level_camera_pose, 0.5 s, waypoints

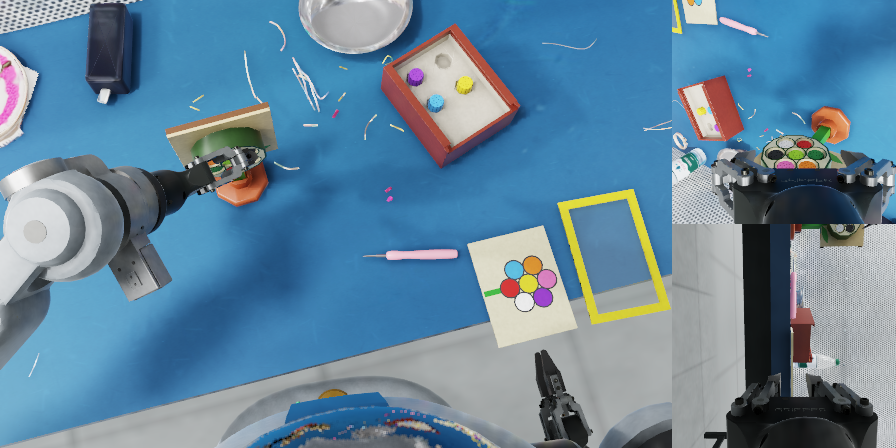R 282 1018 89, -25 3 97, -1 -100 3, 30. L -137 853 302, 36 82 46, -83 50 -25, 101. Camera 1021, 0 96 27, 100 0 0
R570754272475503597499400503030 L466713325536582546417550475101

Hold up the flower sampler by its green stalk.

R559742275466522591503403525030 L466716330536581546417550475102
